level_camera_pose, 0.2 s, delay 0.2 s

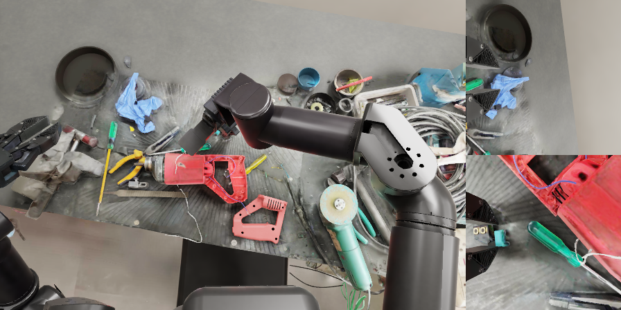R -34 848 248, -7 99 8, -72 -11 69, 28. L -400 645 193, 39 58 72, 89 -3 -46, 27. Camera 866, 0 98 19, 100 0 0
R491712312493599508428489569028 L400661298539558572589497454027

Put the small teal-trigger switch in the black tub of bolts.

R492709311493599508429489569013
